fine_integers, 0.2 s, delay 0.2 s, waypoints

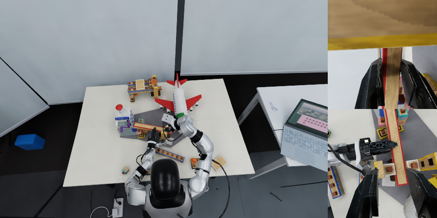R 350 -26 238, 24 58 -77, 92 -39 0, 36. L 400 45 110, 97 -25 -2, 0 7 -100, 22. Camera -83 6 1153, 52 -3 -85, -9 -100 -2
34956,-2597,23807,-22132,-14621,-7849,3555,40041,4541,11044,-10332,14293,-13349,2198

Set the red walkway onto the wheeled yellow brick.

34994,-2675,23778,-22198,-14649,-7955,3620,39957,3602,11331,-10183,14383,-13677,804
